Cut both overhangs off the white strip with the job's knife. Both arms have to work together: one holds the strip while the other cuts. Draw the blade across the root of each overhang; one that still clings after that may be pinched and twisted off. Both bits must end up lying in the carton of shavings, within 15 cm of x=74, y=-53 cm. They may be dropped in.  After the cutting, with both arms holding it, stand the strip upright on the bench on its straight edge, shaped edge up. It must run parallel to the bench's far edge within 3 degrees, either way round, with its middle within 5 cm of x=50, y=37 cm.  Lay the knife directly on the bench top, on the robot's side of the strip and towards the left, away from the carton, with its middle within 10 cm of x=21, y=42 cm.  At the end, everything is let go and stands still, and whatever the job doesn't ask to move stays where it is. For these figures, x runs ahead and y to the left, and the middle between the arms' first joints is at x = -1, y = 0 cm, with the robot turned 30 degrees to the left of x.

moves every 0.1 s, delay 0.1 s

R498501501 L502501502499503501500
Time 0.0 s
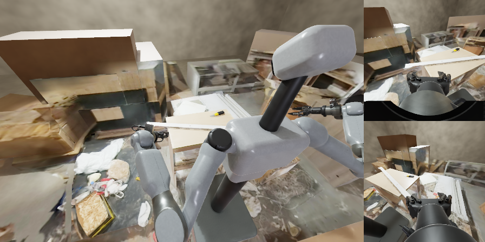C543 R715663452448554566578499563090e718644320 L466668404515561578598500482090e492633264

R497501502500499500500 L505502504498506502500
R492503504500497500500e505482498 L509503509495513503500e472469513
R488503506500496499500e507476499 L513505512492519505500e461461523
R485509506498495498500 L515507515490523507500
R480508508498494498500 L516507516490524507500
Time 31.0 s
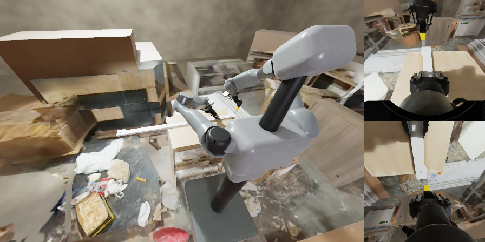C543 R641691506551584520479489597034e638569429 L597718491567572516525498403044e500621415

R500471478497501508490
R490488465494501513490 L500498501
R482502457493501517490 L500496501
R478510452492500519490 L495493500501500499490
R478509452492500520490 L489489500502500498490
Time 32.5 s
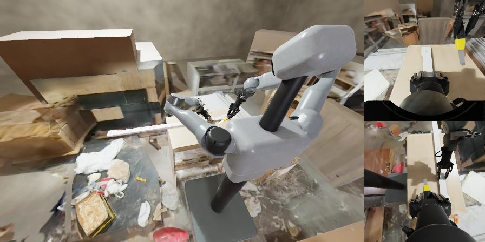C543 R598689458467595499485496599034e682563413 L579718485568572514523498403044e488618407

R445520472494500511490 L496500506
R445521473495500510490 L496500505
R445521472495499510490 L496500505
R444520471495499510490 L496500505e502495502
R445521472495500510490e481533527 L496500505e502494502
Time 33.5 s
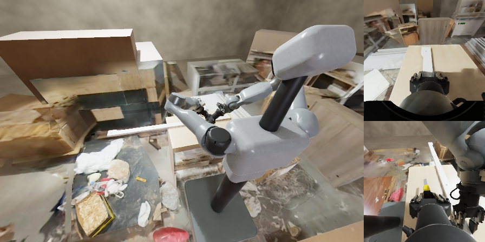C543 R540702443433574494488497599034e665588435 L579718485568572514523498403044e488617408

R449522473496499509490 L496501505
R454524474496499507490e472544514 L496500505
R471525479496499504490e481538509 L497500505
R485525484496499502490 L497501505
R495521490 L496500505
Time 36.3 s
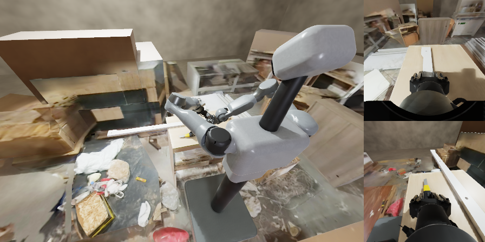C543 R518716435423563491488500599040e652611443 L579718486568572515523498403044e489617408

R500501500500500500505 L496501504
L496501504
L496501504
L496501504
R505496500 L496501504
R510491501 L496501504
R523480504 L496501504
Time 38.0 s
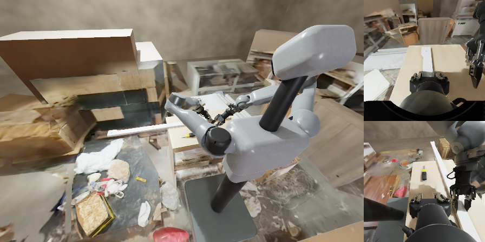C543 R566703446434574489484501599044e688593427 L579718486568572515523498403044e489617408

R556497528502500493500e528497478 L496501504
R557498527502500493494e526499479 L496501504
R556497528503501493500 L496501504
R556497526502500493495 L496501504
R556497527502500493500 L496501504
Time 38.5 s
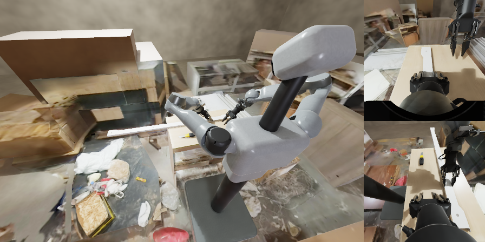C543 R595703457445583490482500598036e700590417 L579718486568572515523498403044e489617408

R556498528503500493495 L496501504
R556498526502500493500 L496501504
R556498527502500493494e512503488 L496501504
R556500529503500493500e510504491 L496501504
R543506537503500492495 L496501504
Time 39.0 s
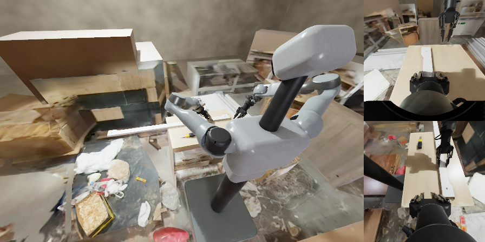C543 R623704468457590491480500598029e704589412 L579718486568572515523498403044e489617408

R534512544503500490500 L496501504
R510520546502500489500 L496501504
R492526545502500489500 L496501504
R481522527501499493500 L496501504
R481517510501499497500e480510517 L496501504
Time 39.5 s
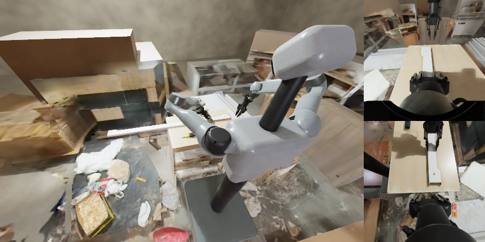C543 R632712489471596495480500598026e693590422 L579718486568572515523498403044e489617408

R488511502e493508507 L496501504
R492506500 L496501504
R495502500 L496501504
R497500501 L496501504
R498499500 L496501504
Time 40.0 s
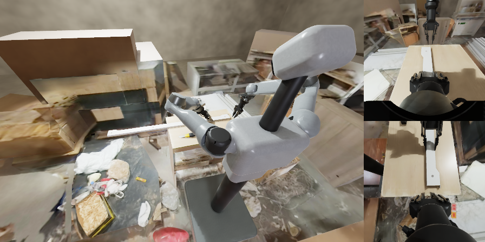C543 R628716490473596495480499598026e689592426 L579718486568572515523498403044e489617408

R498499500 L496501504
R498499501 L496501504
R498499501 L496501504
R498499501 L496501504
R498499501 L496501504
R498499501 L496501504
R498499501 L496501504
L496501504
L496501504
L496501504
L496501504
R498501499 L496501504
R496502499 L496501504
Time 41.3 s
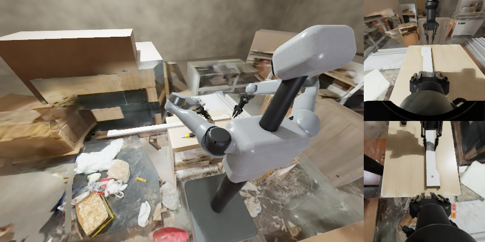C543 R628716490473596495480499598026e689592426 L579718486568572515523498403044e489617408

R491504497 L496501504
R488506496 L496501504
R487506495 L496501504
R489504496 L496501504
R493502497 L496501504
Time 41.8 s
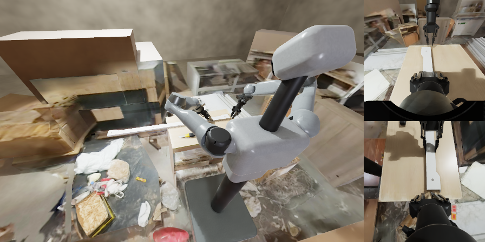C543 R623718489473596495480499598026e687593428 L579718486568572515523498403044e489617408

R496501498 L496501504
R499501499499500500474 L496501504
R499501499499500500474 L496501504
R500501500500500500484 L496501504
L496501504
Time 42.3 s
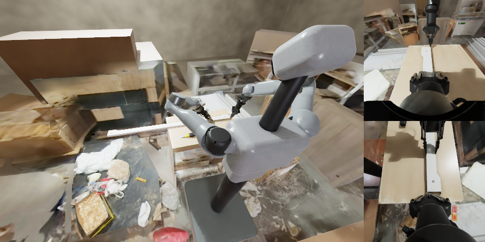C543 R622719488473596495480500598001e686593428 L579718486568572515523498403044e489617408

L496501504
L497501504
R501500500500508501499 L497500503
R501499499499517501499 L497500503
R501499499499520502499 L497500503
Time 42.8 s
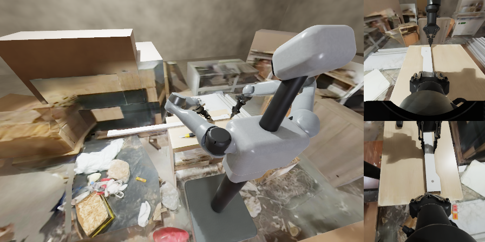C543 R621719489472596497488499599001e687593428 L579718486568572515523498403044e489617408

R501499498500519502499 L497500503
R501500498500519501499 L497500503
R501500498500519501499 L497500503
R501499498500519501499 L497500503
R501499498500520502499 L497500503
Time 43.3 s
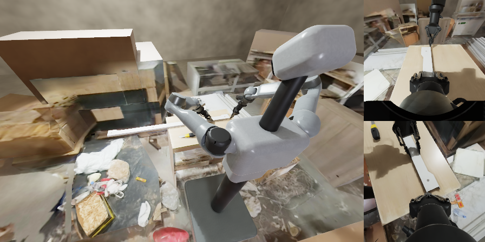C543 R622719489471595508523499597002e693595424 L579718486568572515523498403044e489617408

R501500498500520502499e505494495 L497500503
R502500498500520502499e501491496 L497500503
R503500498500518500499 L497500503
R503500498500519500499 L497500503
R502500499500519500499 L497500503
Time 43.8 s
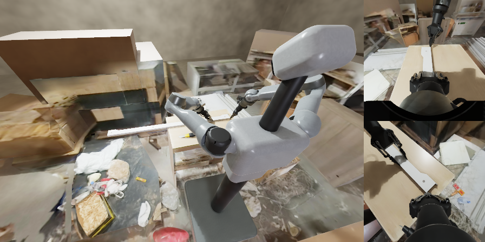C543 R622719490473595519556499583002e696594422 L579718486568572515523498403044e489617408

R502500498500519501499e496491500 L497501503
R502500498500519501499e492485502 L497501503
R504500498500519499499 L497500503
R503500499501519499499 L496500504
R502500499501518499499e489489504 L496500504
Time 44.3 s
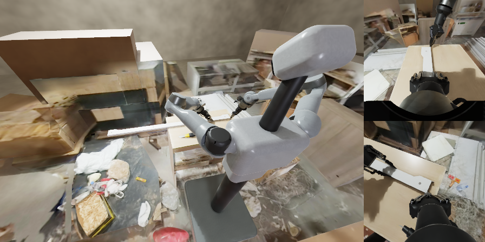C543 R623718490480594528582500557002e695592422 L579718486568572514523498403044e489617408

R502501499501519500499e486487506 L496501504
R503500499501518499499 L496500504
R503501498501518499499 L496500503
R503501499501519499499 L496500503
R504501496500511499499 L496500503
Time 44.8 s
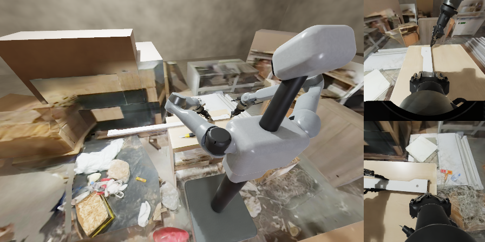C543 R623718490490593535597501525002e691589423 L579718486568572515523498403044e489617408

R505499492 L496500502
R505496491 L497500502
R506495492e512504493 L497500502
R505496495e511506495 L497500502
R503493492 L497500501
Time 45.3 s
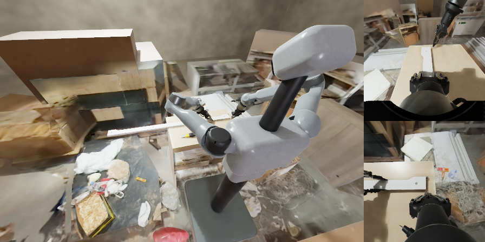C543 R624717486493593535598499520002e693590423 L579718486568572515524498403044e489617408

R503490488 L497500501
R502491492 L497500501
R502496498 L497500501
R503500500 L497500501
R503500500 L497500501
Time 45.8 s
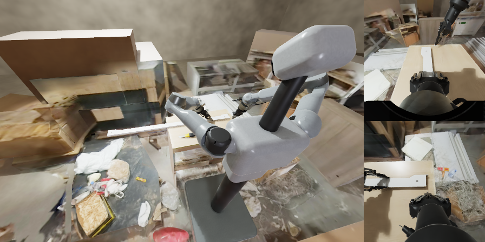C543 R625714483493593535598500520002e696590420 L579718487568572515524499403044e489617408

R502500500 L498500501
hold
R502500501
R502500501
R502500500
hold
R502500501
R502500501
R502500501
R502500501
R502500501
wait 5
R504495501
R508491502
R521481504500499499499
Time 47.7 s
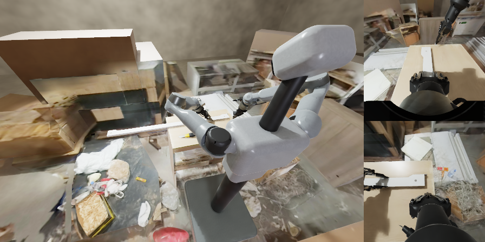C543 R626713483493593535598500520002e698589418 L578718487567572516524499403044e489617408

R532474504500498498499
R545480504499494495499
R553490500498490492499
R558497498497489490499
R557498498497489490499e496465483
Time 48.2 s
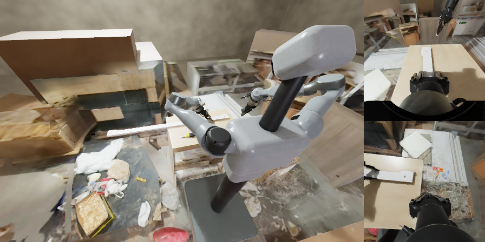C543 R647706483499595531594490533002e706587408 L578718487567572516524499403044e489617408

R557499499497488490499e477444490
R566495501497487486499
R564496501497488487499
R561501499497488488499e488478494
R560504497497488489499e489483497
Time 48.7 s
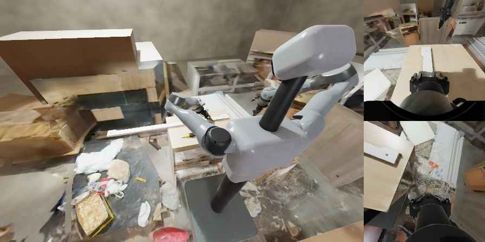C543 R675707481510596526581477554002e702572402 L578718487567572516524499403044e489617408

R560506498497489489499
R559509498497490490499
R557512498497490491499e491496506
R557515496497490491499e493500508
R559517495496490490499
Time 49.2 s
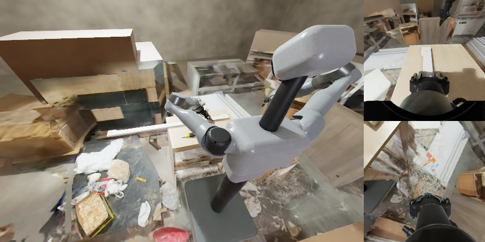C543 R704711480521595524563468570002e699568402 L578718487567572516524499403044e489617408

R556521495496491491499
R556523495496492492499
R554526494496492493499e527530495
R553527494497492494499
R551527494497492494499
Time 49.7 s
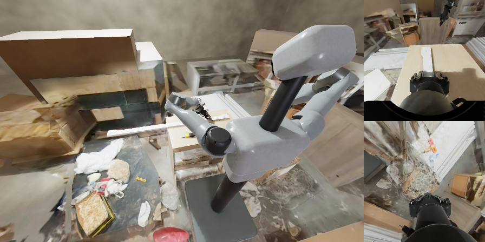C543 R732720479532592524544463582002e704576404 L578718487567572516524499403044e489617408

R553526494497492493499
R554527494497492493499
R555527493496492493499e519534495
R555525493496492492499e521537491
R550525495497493494499
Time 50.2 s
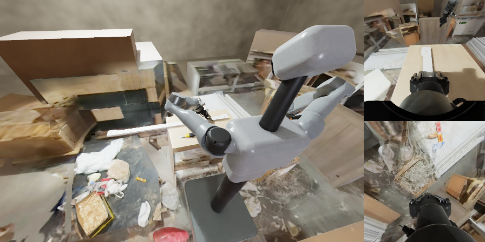C543 R759731478540588525525463590002e711590403 L578718487567572516524499403044e489617408

R541522494497494495499
R536518495498495495499e511527494
R523513497499497497499e513523488
R514510495499499499499
R505506497499499500525
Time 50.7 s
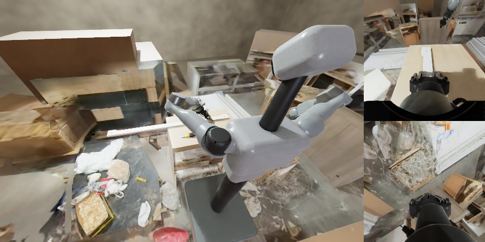C543 R776739476545585526514464592002e717602401 L578718487567572516524499403044e489617408

R501502499500500500525e503504497
R499501500500500500519e503503496
R498502500500500501505
R497501501
R498501500
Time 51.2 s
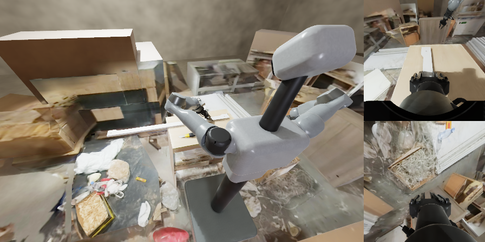C543 R777740476545585526514464592025e718604400 L578718487567572516524499403044e489617408

R498501500
R498501500
R498501500
hold
hold
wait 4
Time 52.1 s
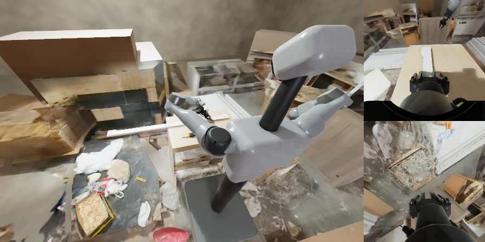C543 R777740476545586526513465593025e718604399 L578718487567572516524499403044e489617408

R494498502
R488496503499499501500
R473490510498497502500
R462485515497496503500e503493493
R451481521497495504500e503493493
R445481523499496506500
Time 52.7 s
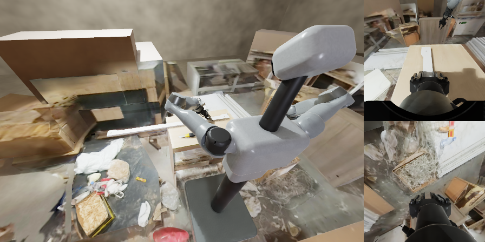C543 R765737478541588523511470595025e717601399 L578718487567572516524499403044e489617408

R444481522498496506500
R445479523498496505500
R445478524498495504500e491489510
R445479522497495504500e490490511
R445480522497495505500
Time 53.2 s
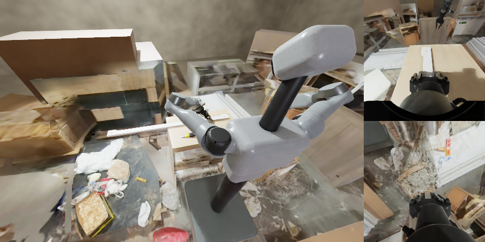C543 R738729487530593521507476597025e714595402 L578718487567572516524499403044e489617408

R445481521497495505500
R445481520497495504500
R445481520497494504500
R444482520497494504500
R445482520497495504500
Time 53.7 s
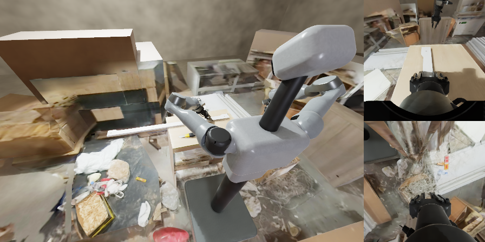C543 R711720496520596517501482598025e707590410 L578718487567572516524499403044e489617408

R446481521497495504500
R446481521497495504500e479498519
R445482520497495504500e478500519
R445483520497495505500
R444485518496495505500
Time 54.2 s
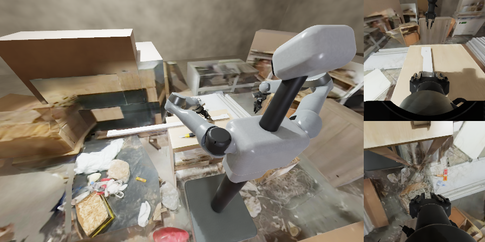C543 R684712504511599512494489599025e696588419 L578718487567572516524499403044e489617408

R443487517497495504500
R441493513497495504500
R440497508496495505500
R440504502496495505500
R441509499497495504500
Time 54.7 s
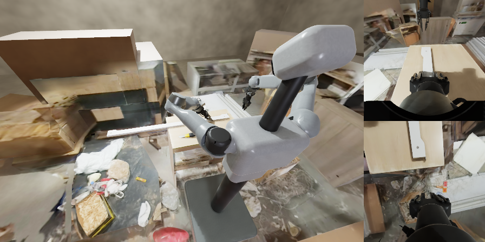C543 R655707510501600505487495599025e683588428 L578718487567572516524499403044e489617408

R443515493497496503500
R446518490497496503500e482516513
R455517491497496503500e486516510
R462515491497497503500
R475509495
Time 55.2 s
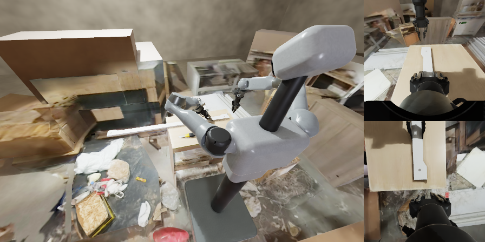C543 R630714506494600500481499598025e674594434 L578718487567572516524499403044e489617408

R483505497500499501500
R492502500
R497502500
R498501500
hold
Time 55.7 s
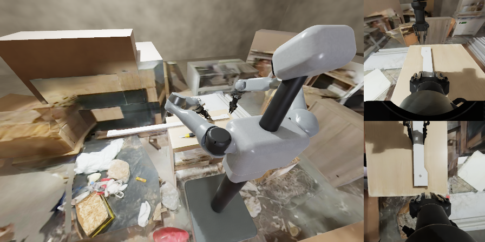C543 R625716505493600499479499598025e672595436 L578718487567572516524499403044e489617408

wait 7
R498501500
R497502500
R492506499
R489508498500501501500
R488507497
